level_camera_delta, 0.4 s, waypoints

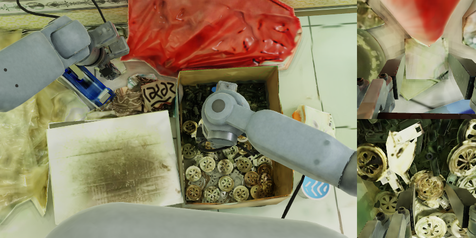R 85 1151 224, -3 100 -2, 98 2 -18, 37. L -171 1165 444, 21 96 18, 44 7 -90, 48. Camera 1178, 0 97 25, 100 0 0

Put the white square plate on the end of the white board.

R488446501499500500494 L480453475500500500490
